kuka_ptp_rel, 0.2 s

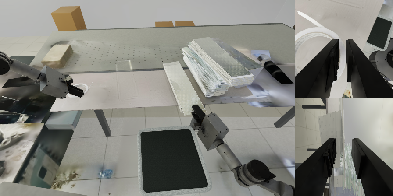R joints 117 -71 -130 -104 -51 41 -6, 559 -147 41, 90 43 -1, 0 1 100, 26. L joints 69 27 -74 -105 -83 52 13, 568 411 78, 36 -46 -81, -79 -61 0, 10. Base. Head 8 46. Camera 126 8 549, 69 11 -72, 14 -99 -2

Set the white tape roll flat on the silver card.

R: PTP_REL {A1 -0.77, A2 -0.26, A3 1.05, A4 -0.10, A5 0.00, A6 -0.87, A7 -0.56}
R: GRIP(25.0)
L: PTP_REL {A1 -2.52, A2 0.69, A3 1.98, A4 -1.01, A5 2.02, A6 0.48, A7 -3.47}
L: GRIP(0.0)
